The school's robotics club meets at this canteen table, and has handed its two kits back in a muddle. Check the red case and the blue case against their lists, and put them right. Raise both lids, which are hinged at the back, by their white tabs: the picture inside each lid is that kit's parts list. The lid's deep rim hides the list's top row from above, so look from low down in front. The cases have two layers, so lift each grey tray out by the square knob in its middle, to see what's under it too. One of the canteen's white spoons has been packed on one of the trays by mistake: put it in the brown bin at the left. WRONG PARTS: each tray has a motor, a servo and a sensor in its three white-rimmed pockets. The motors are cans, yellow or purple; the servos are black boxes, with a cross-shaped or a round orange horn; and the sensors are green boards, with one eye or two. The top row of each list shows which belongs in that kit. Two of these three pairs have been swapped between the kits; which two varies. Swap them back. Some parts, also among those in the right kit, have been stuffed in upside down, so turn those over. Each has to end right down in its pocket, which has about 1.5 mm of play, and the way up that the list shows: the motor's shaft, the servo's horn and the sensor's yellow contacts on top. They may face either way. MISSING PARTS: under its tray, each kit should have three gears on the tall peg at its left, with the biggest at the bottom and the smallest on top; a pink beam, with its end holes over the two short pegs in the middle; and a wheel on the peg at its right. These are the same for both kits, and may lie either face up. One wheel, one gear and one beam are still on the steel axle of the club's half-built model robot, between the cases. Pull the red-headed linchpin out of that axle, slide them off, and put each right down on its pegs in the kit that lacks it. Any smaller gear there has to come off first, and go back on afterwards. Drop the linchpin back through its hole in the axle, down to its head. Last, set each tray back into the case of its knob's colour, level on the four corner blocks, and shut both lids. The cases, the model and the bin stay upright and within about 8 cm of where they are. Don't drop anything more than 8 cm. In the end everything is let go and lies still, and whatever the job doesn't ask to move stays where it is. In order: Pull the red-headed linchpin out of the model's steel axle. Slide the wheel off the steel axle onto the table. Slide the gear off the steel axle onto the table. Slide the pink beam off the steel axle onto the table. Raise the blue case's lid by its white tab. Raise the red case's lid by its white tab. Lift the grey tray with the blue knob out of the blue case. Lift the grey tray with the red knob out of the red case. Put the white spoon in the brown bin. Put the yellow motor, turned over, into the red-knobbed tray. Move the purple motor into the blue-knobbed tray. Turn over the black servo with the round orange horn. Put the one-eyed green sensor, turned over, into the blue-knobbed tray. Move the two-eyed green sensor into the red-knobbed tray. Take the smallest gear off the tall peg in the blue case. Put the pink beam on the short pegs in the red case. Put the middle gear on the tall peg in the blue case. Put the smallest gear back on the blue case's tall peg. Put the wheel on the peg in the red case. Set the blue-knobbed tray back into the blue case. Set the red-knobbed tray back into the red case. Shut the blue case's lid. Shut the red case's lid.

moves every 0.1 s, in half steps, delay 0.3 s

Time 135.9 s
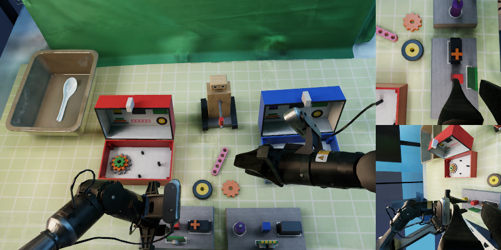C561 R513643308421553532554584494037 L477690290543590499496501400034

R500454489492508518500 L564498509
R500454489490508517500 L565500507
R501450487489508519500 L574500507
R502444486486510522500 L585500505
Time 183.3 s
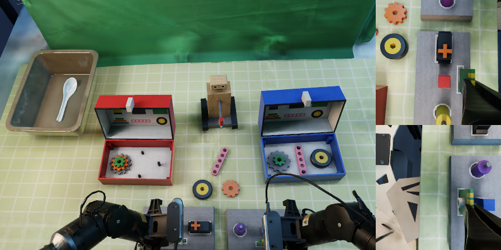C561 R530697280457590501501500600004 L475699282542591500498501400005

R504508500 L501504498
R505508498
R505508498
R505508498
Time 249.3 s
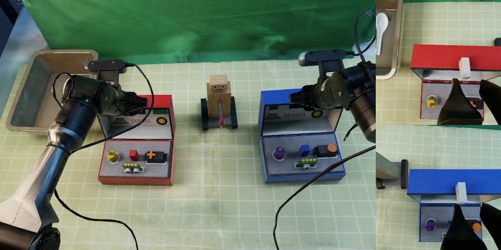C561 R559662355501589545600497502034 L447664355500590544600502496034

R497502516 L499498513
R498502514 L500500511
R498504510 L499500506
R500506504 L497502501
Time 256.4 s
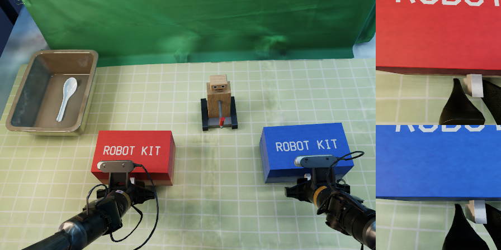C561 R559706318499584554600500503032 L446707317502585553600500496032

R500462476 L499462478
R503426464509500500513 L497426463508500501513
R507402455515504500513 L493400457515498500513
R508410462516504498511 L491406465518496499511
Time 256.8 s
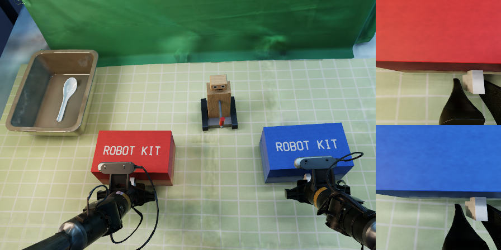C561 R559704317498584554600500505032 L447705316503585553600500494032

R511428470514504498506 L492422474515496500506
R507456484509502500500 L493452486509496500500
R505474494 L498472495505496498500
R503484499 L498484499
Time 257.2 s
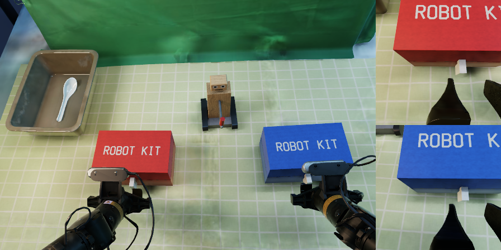C561 R560690310499579562600499503050 L446691309502580560600502494050

R501488498 L500486500
R500488500 L499486502
R502490501 L499486502
R500492500 L499490502
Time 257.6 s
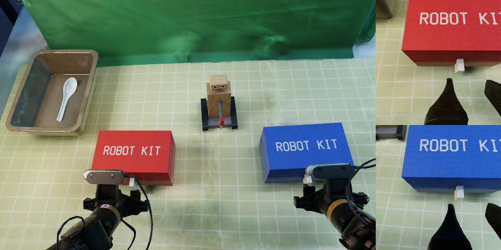C561 R560689310499578562600499503050 L446690309502579561600502494050

R499492502 L500494500
R499494502
hold
hold
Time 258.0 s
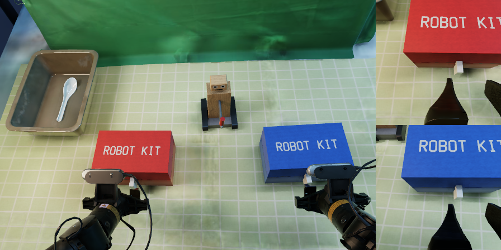C561 R560688309499578563600499503050 L446688309502579562600502495050

hold
hold
hold
hold
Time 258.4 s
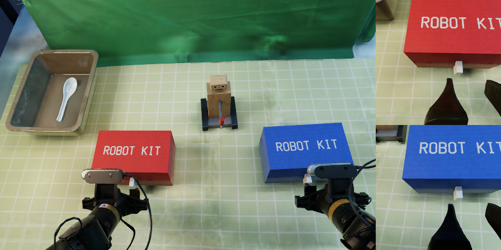C561 R560687310499578563600499503050 L446688309502579562600501496050

hold
hold
hold
hold
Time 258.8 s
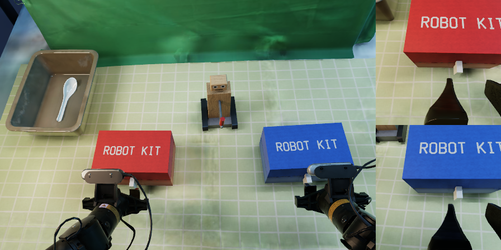C561 R560687310499578563600499503050 L446688309502579562600501496050

hold
hold
hold
hold
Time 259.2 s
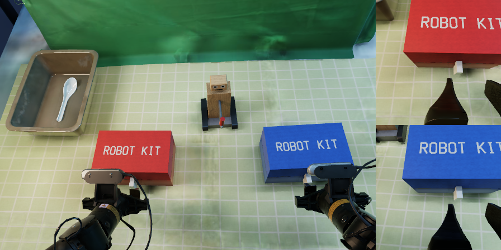C561 R560687310499578563600499503050 L446688309502579562600501496050

done
